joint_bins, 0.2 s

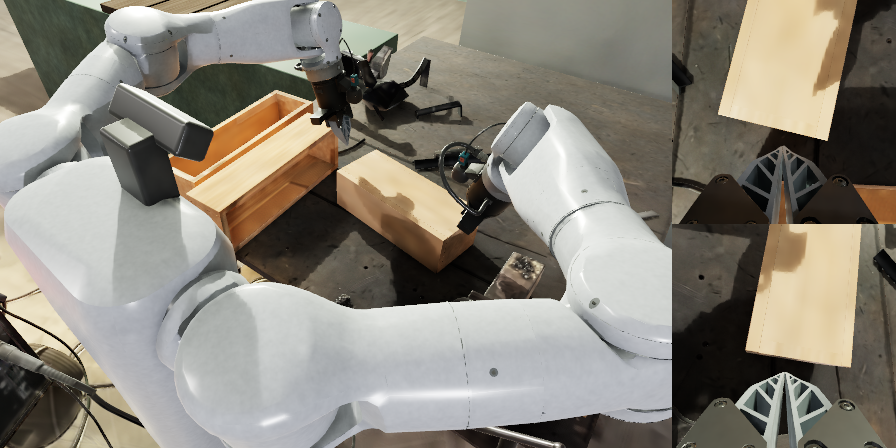R joints 10 -42 -15 -86 32 26 56, 514 -136 144, 25 34 -91, 96 2 27, 0. L joints -9 -55 16 -55 -32 21 -74, 562 199 145, 11 -27 -96, -99 -11 -8, 0. Camera -103 -355 706, 55 48 -68, 66 -76 0

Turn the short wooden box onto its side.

128 128 128 128 128 128 128 0 129 132 128 122 127 128 134 0
